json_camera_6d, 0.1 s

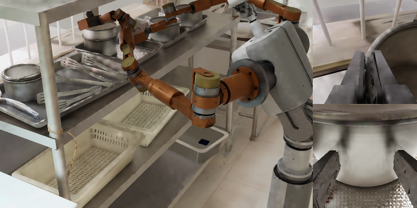R -182 -315 2147, -93 29 24, 8 -46 89, 40. L -340 -376 2062, -63 3 78, 74 -31 60, 3. Base. Camera 771, 0 -89 -46
{"right": {"position": [-0.182, -0.315, 2.147], "rotation": [-0.367, -0.840, -0.399, 0.083, -0.457, 0.886], "gripper": 0.040}, "left": {"position": [-0.340, -0.376, 2.062], "rotation": [-0.257, -0.951, -0.170, 0.736, -0.307, 0.603], "gripper": 0.003}, "base": [0.000, 0.000, 0.000]}

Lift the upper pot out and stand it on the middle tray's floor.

{"right": {"position": [-0.183, -0.314, 2.147], "rotation": [-0.367, -0.840, -0.399, 0.083, -0.457, 0.886], "gripper": 0.040}, "left": {"position": [-0.340, -0.399, 2.049], "rotation": [-0.258, -0.951, -0.170, 0.735, -0.307, 0.604], "gripper": 0.000}, "base": [0.000, 0.000, 0.001]}
